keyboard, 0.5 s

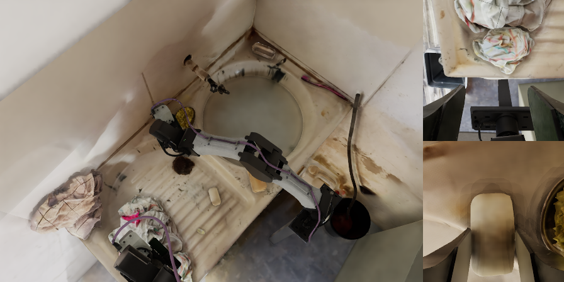R -165 1193 499, -40 67 63, 84 -1 54, 44. L -148 999 16, -30 92 27, 69 1 73, 66. Camera 1214, 0 93 37, 100 0 0

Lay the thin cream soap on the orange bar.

R> d46 r95 s25 i1 e3 j11 x10 L> x1
